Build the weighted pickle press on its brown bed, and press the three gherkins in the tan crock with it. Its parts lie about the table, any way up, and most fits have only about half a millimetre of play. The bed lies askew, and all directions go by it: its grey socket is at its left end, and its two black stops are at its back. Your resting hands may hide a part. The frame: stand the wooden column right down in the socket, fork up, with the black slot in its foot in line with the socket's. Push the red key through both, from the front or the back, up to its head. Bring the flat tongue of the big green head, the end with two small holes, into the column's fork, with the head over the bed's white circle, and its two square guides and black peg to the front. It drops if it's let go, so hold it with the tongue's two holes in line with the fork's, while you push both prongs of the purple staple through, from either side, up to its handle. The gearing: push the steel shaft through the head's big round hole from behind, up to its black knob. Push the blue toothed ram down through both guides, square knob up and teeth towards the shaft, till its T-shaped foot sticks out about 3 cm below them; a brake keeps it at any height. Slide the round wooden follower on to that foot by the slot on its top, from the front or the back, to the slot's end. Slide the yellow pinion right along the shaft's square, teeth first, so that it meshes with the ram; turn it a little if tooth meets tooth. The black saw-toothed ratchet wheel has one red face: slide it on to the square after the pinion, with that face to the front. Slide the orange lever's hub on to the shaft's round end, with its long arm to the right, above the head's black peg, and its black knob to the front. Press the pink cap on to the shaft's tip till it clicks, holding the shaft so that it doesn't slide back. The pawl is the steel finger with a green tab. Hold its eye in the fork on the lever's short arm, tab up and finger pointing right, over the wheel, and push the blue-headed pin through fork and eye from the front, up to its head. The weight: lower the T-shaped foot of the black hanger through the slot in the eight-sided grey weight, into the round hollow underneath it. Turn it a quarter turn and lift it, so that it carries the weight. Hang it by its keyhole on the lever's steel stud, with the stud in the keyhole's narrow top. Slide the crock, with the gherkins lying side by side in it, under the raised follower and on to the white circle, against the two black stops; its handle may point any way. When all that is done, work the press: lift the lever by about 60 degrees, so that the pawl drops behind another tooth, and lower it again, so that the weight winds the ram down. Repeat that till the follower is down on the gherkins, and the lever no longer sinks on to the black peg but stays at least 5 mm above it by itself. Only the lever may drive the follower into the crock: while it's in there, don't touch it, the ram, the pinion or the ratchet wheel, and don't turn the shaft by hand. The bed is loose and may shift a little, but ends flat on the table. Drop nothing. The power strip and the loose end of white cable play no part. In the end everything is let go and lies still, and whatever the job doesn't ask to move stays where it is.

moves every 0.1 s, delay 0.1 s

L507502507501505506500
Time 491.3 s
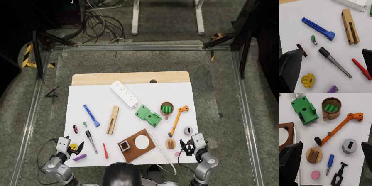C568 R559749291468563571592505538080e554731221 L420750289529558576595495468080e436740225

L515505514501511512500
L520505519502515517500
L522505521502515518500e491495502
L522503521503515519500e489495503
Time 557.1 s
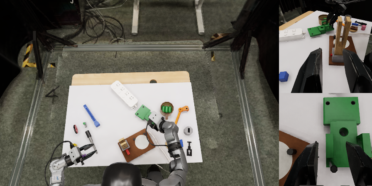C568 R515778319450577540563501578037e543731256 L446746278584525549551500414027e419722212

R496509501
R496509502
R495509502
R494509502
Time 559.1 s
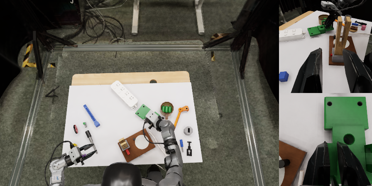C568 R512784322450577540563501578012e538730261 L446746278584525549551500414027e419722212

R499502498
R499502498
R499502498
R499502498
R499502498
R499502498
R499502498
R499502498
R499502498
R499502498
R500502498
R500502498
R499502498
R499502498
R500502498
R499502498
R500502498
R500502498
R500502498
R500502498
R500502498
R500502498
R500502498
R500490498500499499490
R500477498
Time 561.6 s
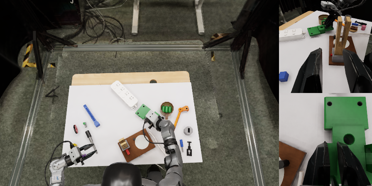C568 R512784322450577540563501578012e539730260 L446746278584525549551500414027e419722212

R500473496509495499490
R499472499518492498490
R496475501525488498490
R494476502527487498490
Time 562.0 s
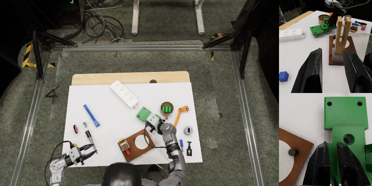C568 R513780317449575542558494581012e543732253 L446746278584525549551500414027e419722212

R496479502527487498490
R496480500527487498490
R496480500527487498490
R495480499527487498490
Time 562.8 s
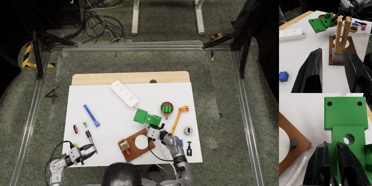C568 R512775311437552559532449580012e549733243 L446746278584525549551500414027e419722212

R497485493524487499490
R498486491524488499490
R498485492524488499490
R498485491524488500490
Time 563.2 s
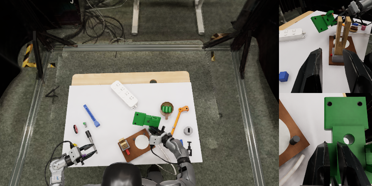C568 R512773308430538560520429568012e551732244 L446746278584525549551500414027e419722212

R498486491522488500490
R498488489521488500490
R499489490520489499490
R500490490519489499490
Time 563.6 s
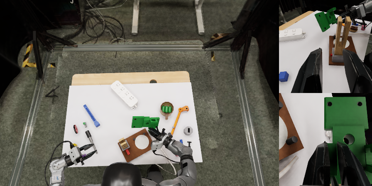C568 R511771305422525558510414550012e551730248 L446746278584525549551500414027e419722212

R501491490519490499490
R501491490519490499490
R502491490520490499490
R502491491521489499490
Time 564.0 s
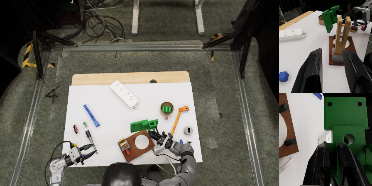C568 R511769301415514551503405531012e551729252 L446746278584525549551500414027e419722212

R502491491521489498490
R502492489521489498490
R499492491516492499490
R498493495511495500490
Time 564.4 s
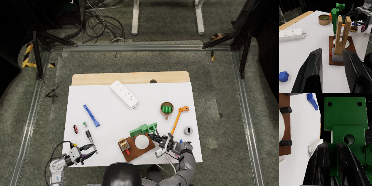C568 R511768297409506542498400510012e550728254 L446746278584525549551500414027e419722212

R495492497507497501490
R495493497506498501490
R495493497506498501490
R497492500506499501490
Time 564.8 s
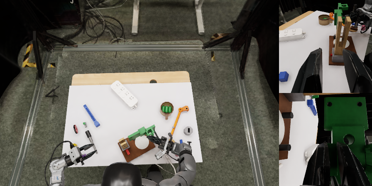C568 R508768294408504538497400504012e550729253 L446746278584525549551500414027e419722212

R499492502505500502490
R501494503503501502490
R502494503
R502494503
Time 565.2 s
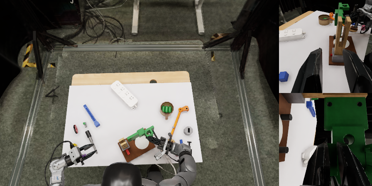C568 R508767294407503537497400501012e551729252 L446746278584525549551500414027e419722212

R503494503
R502493504
R502493504
R502493504
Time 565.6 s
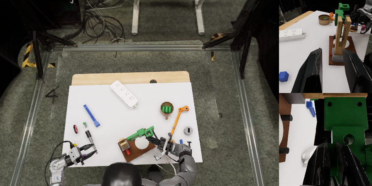C568 R508767294407503537497400501012e551729252 L446746278584525549551500414027e419722212

R503493504
R503493504
R502494504
R502495503
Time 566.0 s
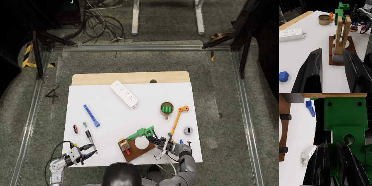C568 R508767294407503537497400500012e551729252 L446746278584525549551500414027e419722212

R502495503
R502495503
R502496503
R502496503
R502496503
R501495503
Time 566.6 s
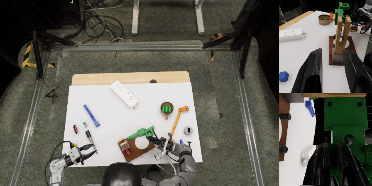C568 R508767294407503538497400500012e551729252 L446746278584525549551500414027e419722212

R501495503
R501496503
R501496503
R501496503
R501496503
R501496503
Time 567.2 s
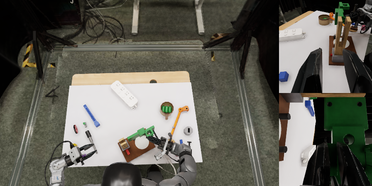C568 R508767294407502538498400500012e551729252 L446746278584525549551500414027e419722212

R501496503
R498496501
R495496499501500502490
R496496500
R496497499
R494497498500499502490
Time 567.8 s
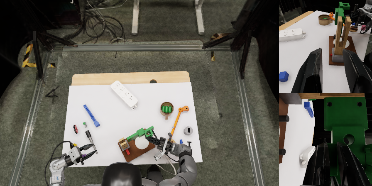C568 R507766293407502537498400500012e551729251 L446746278584525549551500414027e419722212

R495496499
R498497501
R499497501
R499498501
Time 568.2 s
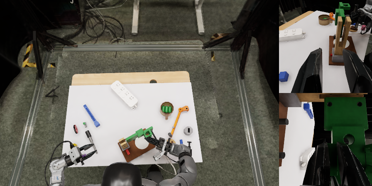C568 R506766293407501536499400500012e551729251 L446746278584525549551500414027e419722212

R499498500
R499498500
R499498501
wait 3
R499498500
R499498499
R499497499
hold
R502499501
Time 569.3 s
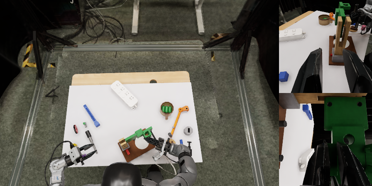C568 R505766293407500536500400500012e551729250 L446746278584525549551500414027e419722212

hold
hold
hold
hold
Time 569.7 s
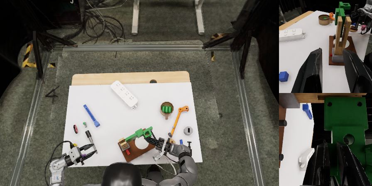C568 R505766293407500536500400500012e551729250 L446746278584525549551500414027e419722212

hold
R498499499
R497499499
R496499498
R497500499
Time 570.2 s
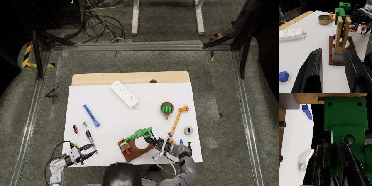C568 R505765292407500536500400500012e551729250 L446746278584525549551500414027e419722212

R495500497
R494500497
R493499497
R493498498
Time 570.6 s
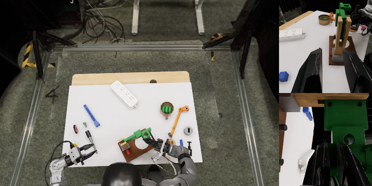C568 R503766291407501536499400500012e552730248 L446746278584525549551500414027e419722212

R492498497
R493498498
R493499498
R493499497
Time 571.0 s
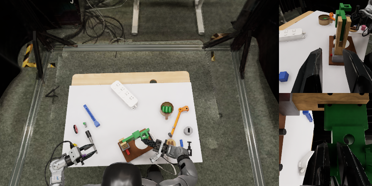C568 R501766290407501536499400500012e552730247 L446746278584525549551500414027e419722212

R494499497
R493498497
R492498497
R493498497
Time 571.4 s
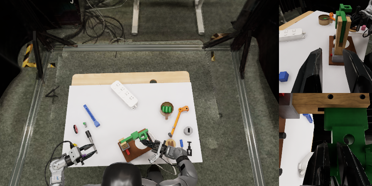C568 R499766289407501536499400500012e552731246 L446746278584525549551500414027e419722212

R496498499
R498499500
R498499500
hold
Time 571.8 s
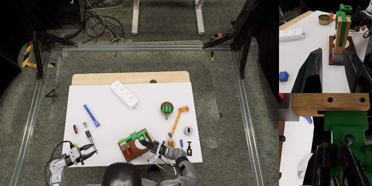C568 R498766289407501536499400500012e552731245 L446746278584525549551500414027e419722212

hold
hold
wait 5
L506501507492498501500
L513502514485496503500
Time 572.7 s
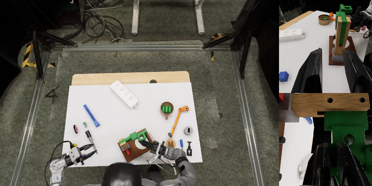C568 R498766289407500536500400500012e552731245 L446746279583526549551498414027e418721213

L516504516479495505500
L515506514478494506500
L510510511479492507500
L508512508480491508500
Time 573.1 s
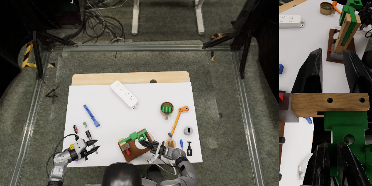C568 R498766289407500536500400500012e552731245 L450748285577545546558483420027e414716217

L504517503481490510515
L501521499482490512515
L496528494485488514526
L493531491487487515518
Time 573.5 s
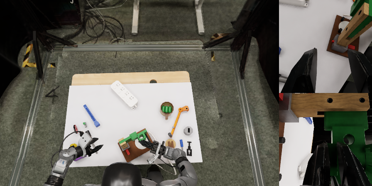C568 R498766289407500536500400500012e552731245 L450754285563564544570477433048e412714221

L490534486492486515525
L488536482496485514516e509515480
L491525487499489510509e509513482
L487523489503488511508
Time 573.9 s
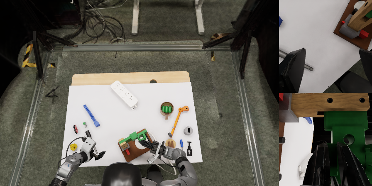C568 R498766289407500536500400500012e552731245 L448766279546575547583482447072e414716217

L484525486505487511508
L488520488506489508505
L487518488508489508500
L485519486510486508500
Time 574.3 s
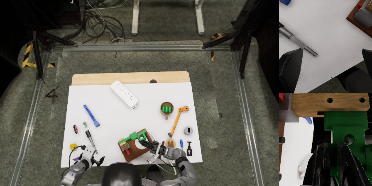C568 R498766289407500536500400500012e552731245 L443773275531577556591493459080e420718207

L483522481511482507500
L483520483513482508500
L484516484514483506500
L485515483514484505500
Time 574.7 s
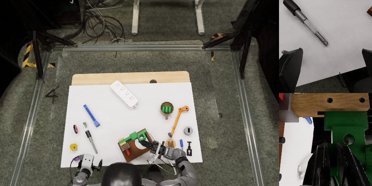C568 R498766289407500536500400500012e552731245 L437780268510570571598504482080e429721198

L486512484514484504500
L488511484514484503500
L488509484513483501500
L488509483513483500500
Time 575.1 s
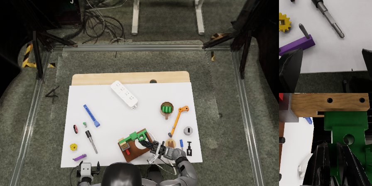C568 R498766289407500536500400500012e552731245 L431784263490557581599509506080e439724194

L488508486513483500500
L487507487513483500500
L485507490513483499500
L483508492513484498500
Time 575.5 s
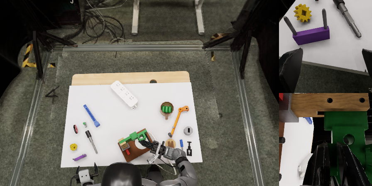C568 R498766289407500536500400500012e552731245 L426786260472543586596506528080e446729196

L488507494508489498500
L492507497503493499500
L496507502501497499500
L497508505501498498500
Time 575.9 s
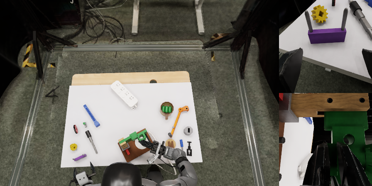C568 R498766289407500536500400500012e552731245 L420787261462535586592503539080e448734200

L498508503500498498500
L499507502
L499506503500499498500
L500506503
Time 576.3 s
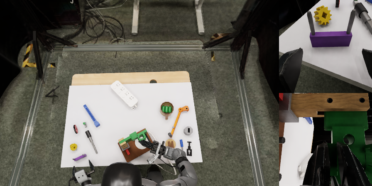C568 R498766289407500536500400500012e552731245 L418789263461534585591502541080e448736203

L499506503500499499500
L501505502e504504505
L502504500
L505503498
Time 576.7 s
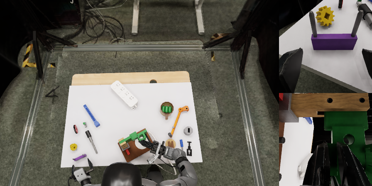C568 R498766289407500536500400500012e552731245 L416789264458533584590501544080e448737205

L507504499
L508504499
L508504499
L508504500
L508503500
L508503500
L508503500
L508503499
L508503499
L508503499
L508503499
L508503499
L507503500
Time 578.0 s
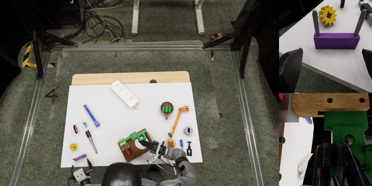C568 R498766289407500536500400500012e552731245 L416790264458534584590501544080e449737205

L507503500
L506502500
L506502500
L506502501
L506502501
L506502501
L506502501
L506502501
L506502501
L506502501
L507503502
L507503504
L507504504
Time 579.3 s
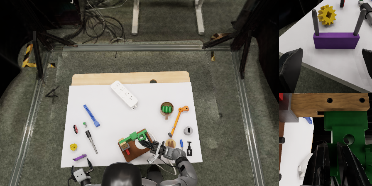C568 R498766289407500536500400500012e552731245 L416790264459533585590501544080e449738206

L507505504
L507506504
L507506504
L506506504
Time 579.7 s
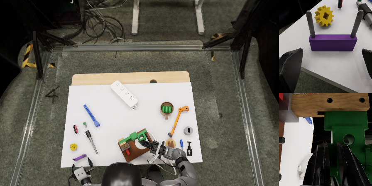C568 R498766289407500536500400500012e552731245 L417791266459533585590501543080e449738207

L504506505
L503505506
L501505506500501499500
L501504504
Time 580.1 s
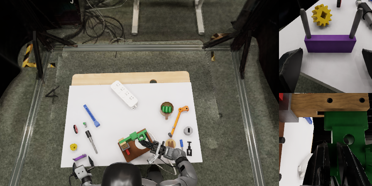C568 R498766289407500536500400500012e552731245 L417792268459534585590501543080e448739209

L500504504
L500503505
L499504507
L499504506
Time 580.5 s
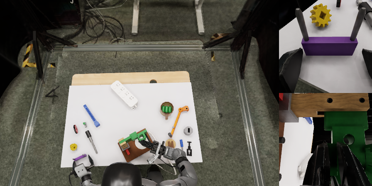C568 R498766289407500536500400500012e552731245 L416793270460534585591501543080e448740211

L499504504
L501502502
hold
hold
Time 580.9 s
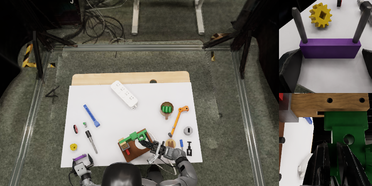C568 R498766289407500536500400500012e552731245 L416793271460534585590501543080e447741213

L502501500
L502501500
L502501500
L502501500
L502501500
hold
L502501501
L502500501
L502500501
L502500501
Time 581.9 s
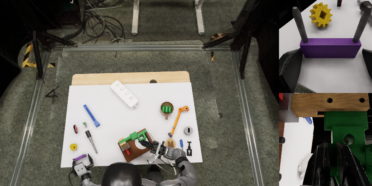C568 R498766289407500536500400500012e552731245 L416793271460534585590501543080e447741213

L502501500
L502501500
L502501500
L502501500
L502501500
L502501500
L502501500
L502501500
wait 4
L499501499
L497500500
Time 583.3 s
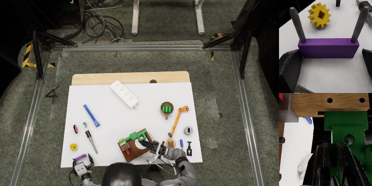C568 R498766289407500536500400500012e552731245 L416794271460534585591500542080e447741212

L497500500
L498499501
L499499500500499500460
L498499500500499500460
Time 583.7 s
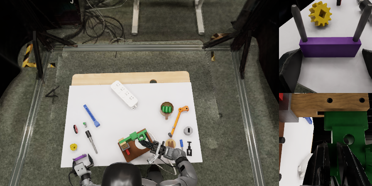C568 R498766289407500536500400500012e552731245 L416794271460534585591500542068e447741213

L499499501500500500460
L500499501500500500460
L500499501500500500460
hold
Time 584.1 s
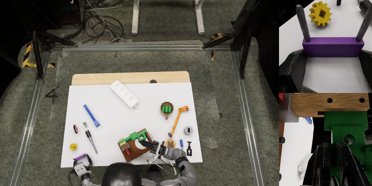C568 R498766289407500536500400500012e552731245 L416794271460535585591500542068e447740212

hold
hold
hold
L500490501
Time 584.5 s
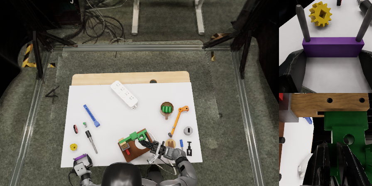C568 R498766289407500536500400500012e552731245 L416794271460535585591500542068e447740211

L500481501
L507473508503505506490
L515472516506509511490
L520477518507513516490
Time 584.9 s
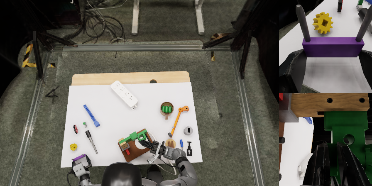C568 R498766289407500536500400500012e552731245 L417787272461532586592504540068e447738207

L521481516507514518490
L522486516507514519490
L523488515507514519490
L523489514506514519490
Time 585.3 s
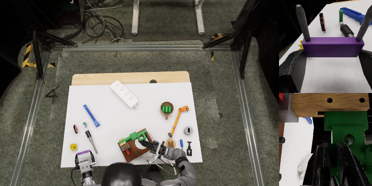C568 R498766289407500536500400500012e552731245 L423781278470517594594522526068e446739209

L522488513506514519490
L522488514506514519490
L522488515507514518490
L522489515507514518490
